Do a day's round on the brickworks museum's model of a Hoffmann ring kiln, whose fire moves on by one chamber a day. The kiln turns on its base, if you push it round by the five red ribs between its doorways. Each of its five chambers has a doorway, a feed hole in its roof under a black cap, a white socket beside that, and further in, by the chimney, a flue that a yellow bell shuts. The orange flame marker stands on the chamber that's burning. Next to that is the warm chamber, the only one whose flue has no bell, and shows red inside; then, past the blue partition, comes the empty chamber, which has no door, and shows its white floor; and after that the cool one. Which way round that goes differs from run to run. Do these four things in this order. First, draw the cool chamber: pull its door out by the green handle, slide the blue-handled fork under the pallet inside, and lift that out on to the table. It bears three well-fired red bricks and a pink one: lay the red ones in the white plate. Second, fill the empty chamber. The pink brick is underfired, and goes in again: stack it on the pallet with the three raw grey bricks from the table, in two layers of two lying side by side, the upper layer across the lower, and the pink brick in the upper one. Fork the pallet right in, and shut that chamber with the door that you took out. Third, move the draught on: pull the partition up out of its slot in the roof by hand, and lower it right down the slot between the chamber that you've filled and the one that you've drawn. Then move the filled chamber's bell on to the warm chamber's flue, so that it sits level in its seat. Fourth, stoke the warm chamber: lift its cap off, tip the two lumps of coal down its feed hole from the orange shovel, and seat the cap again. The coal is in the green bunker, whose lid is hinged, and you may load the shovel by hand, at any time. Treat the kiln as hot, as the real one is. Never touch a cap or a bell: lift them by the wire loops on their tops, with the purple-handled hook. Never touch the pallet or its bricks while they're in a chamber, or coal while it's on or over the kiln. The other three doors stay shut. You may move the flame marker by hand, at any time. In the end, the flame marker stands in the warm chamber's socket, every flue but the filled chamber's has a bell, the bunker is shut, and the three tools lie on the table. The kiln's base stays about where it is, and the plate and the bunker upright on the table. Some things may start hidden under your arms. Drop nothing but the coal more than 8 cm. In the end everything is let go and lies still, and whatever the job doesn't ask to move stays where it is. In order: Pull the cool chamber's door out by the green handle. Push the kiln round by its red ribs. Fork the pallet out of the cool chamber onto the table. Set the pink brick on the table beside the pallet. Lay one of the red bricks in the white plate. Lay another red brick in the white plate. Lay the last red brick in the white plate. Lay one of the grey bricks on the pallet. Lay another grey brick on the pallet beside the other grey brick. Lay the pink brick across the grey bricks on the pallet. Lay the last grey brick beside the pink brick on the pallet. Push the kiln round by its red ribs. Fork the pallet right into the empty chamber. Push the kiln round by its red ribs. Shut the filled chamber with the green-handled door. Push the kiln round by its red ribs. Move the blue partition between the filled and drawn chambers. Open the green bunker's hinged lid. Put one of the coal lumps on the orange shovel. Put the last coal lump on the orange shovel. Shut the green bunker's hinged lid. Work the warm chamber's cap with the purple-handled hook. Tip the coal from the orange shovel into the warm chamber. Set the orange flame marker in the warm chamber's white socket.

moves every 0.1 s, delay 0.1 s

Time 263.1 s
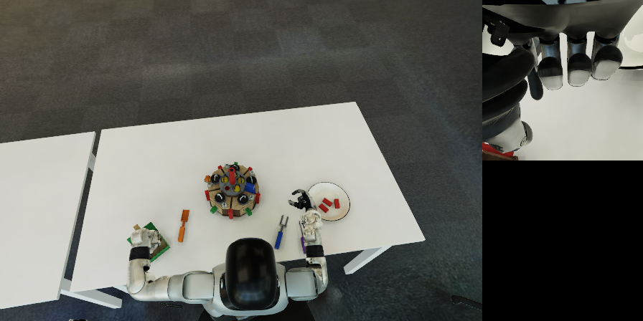C556 R547759375425553540449492415032e557745295 L410769333529583547410541483030e422717287

L499510498493502504500
L501511498494501502500
L500507498496501502500
L497503498497500503500
L497501499
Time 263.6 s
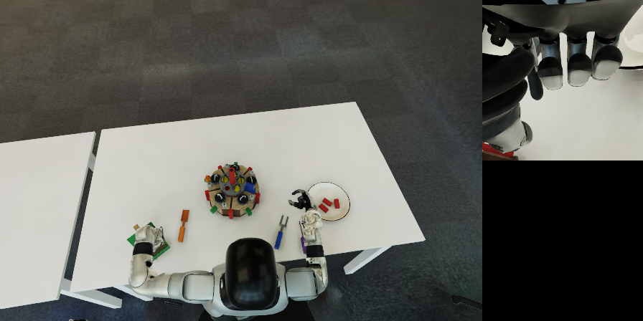C556 R547759375425553540449492415032e557745295 L410771332527587541409537482030e422718290

hold
hold
hold
hold
hold
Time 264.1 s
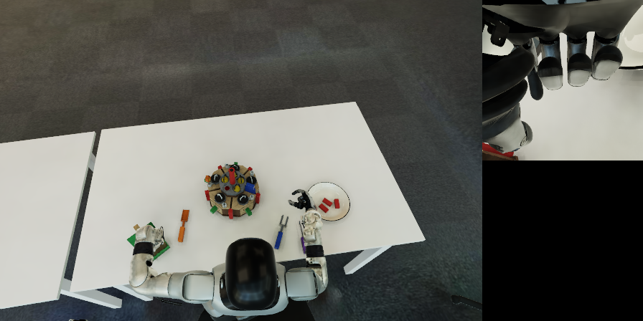C556 R547759375425553540449492415032e557745295 L410772332527587540409536482030e422718291

hold
hold
hold
hold
L501505501
L501508503
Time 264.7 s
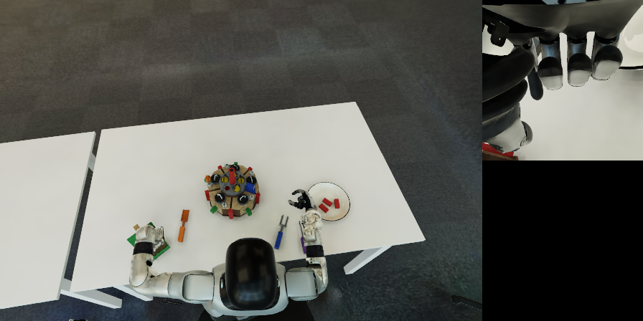C556 R547759375425553540449492415032e557745295 L410772332526588540408536482030e422718291

L501510503
L500508502
L501508502
L501507503
L500506502
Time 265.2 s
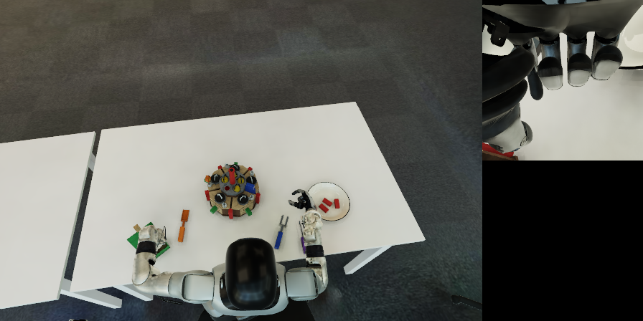C556 R547759375425553540449492415032e557745295 L410776333526588540408536482030e423720292

L500505501e499496502
L502506501e499496502
L503506499
L504506498
L505505497500499497472
